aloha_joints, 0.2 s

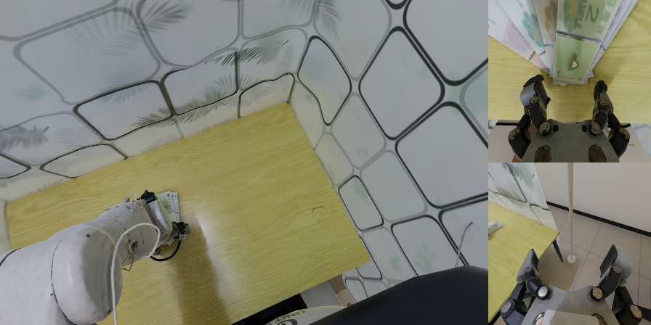R joints -54 9 35 -73 -12 -48 -19, 454 -558 305, 84 46 -28, 47 -88 -1, 120. L joints 155 94 -97 -90 -100 6 -16, 376 186 19, -1 -1 -100, 10 -99 1, 89. Camera 217 21 912, 31 -13 -94, -38 -92 0
[2.708, 1.640, -1.698, -1.569, -1.740, 0.105, -0.277, 0.74, -0.948, 0.156, 0.618, -1.280, -0.216, -0.837, -0.329, 1.00]

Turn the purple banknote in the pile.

[2.718, 1.657, -1.681, -1.501, -1.679, 0.076, -0.329, 0.75, -0.948, 0.156, 0.618, -1.280, -0.216, -0.837, -0.329, 1.00]
